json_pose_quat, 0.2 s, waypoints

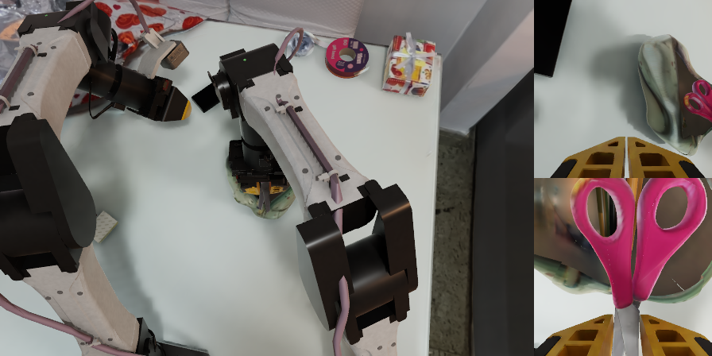R 308 45 91, -23 -7 -97, 22 -98 2, 16. L 413 208 118, 21 -63 -75, -39 -76 53, 0. Camera 97 -1 701, 35 7 -93, 19 -98 0
{"right": {"position": [0.308, 0.045, 0.091], "rotation": [0.022, 0.987, 0.109, -0.118], "gripper": 0.016}, "left": {"position": [0.413, 0.208, 0.118], "rotation": [0.314, 0.922, -0.155, 0.166], "gripper": 0.000}}

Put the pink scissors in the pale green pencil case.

{"right": {"position": [0.320, 0.047, 0.062], "rotation": [0.023, 0.986, 0.121, -0.115], "gripper": 0.000}, "left": {"rotation": [0.315, 0.922, -0.155, 0.166]}}
